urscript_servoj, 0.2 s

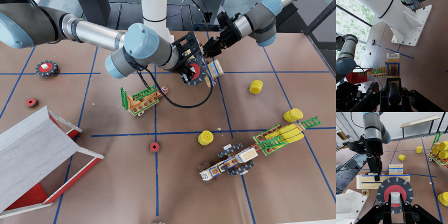R joints 35 -32 73 -49 144 -9, 404 147 248, -34 60 -73, 94 26 -22, 26. L joints -25 -84 -115 -165 -105 69, 294 217 214, 15 -74 -66, -33 59 -74, 32. Camera 803 5 700, -42 7 -90, 6 100 5
servoj([0.6167, -0.5630, 1.2703, -0.8625, 2.5080, -0.1554]) # right
rq_move(178) # right
servoj([-0.4396, -1.4721, -2.0128, -2.8727, -1.8320, 1.2034]) # left
rq_move(161) # left

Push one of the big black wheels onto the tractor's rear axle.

servoj([0.6093, -0.5558, 1.2639, -0.8458, 2.5079, -0.1485]) # right
rq_move(207) # right
rq_move(190) # left
